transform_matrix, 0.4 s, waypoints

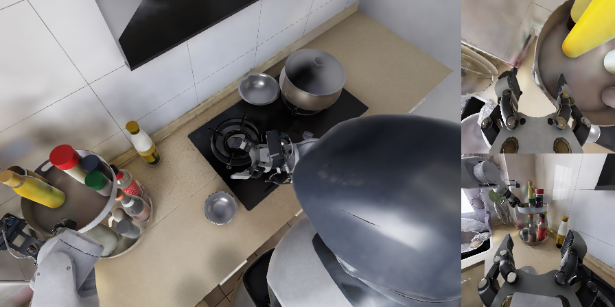R 373 -4 334, 56 80 19, 82 -57 0, 101. L 496 459 302, 63 30 -72, 44 -90 0, 72. Camera 140 185 980, 33 -28 -90, -64 -77 0
right matrix: -0.113 0.820 0.562 0.373 -0.157 -0.573 0.804 -0.004 0.981 0.003 0.193 0.334; gripper: 0.101
left matrix: 0.642 0.436 0.630 0.496 0.314 -0.900 0.302 0.459 0.699 0.004 -0.715 0.302; gripper: 0.072

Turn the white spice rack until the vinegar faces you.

right matrix: -0.113 0.819 0.563 0.373 -0.156 -0.574 0.804 -0.005 0.981 0.003 0.193 0.334; gripper: 0.100
left matrix: 0.645 0.434 0.629 0.495 0.314 -0.901 0.300 0.458 0.697 0.004 -0.717 0.301; gripper: 0.016
